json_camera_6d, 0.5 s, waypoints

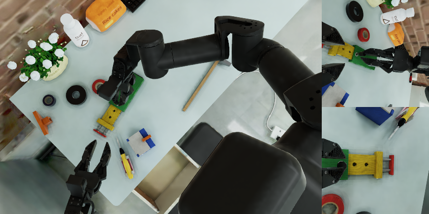R -167 -26 960, -24 53 81, -87 -49 7, 17. L -203 130 851, 17 -78 61, 98 19 -3, 37. Camera 998, 0 -17 -99
{"right": {"position": [-0.167, -0.026, 0.960], "rotation": [-0.439, 0.687, -0.579, -0.867, -0.493, 0.072], "gripper": 0.017}, "left": {"position": [-0.203, 0.130, 0.851], "rotation": [0.093, -0.600, -0.794, 0.981, 0.192, -0.031], "gripper": 0.037}}

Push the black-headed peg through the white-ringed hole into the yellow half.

{"right": {"position": [-0.166, -0.025, 0.965], "rotation": [-0.443, 0.686, -0.578, -0.866, -0.495, 0.076], "gripper": 0.004}, "left": {"position": [-0.203, 0.130, 0.851], "rotation": [0.091, -0.600, -0.795, 0.981, 0.192, -0.032], "gripper": 0.036}}
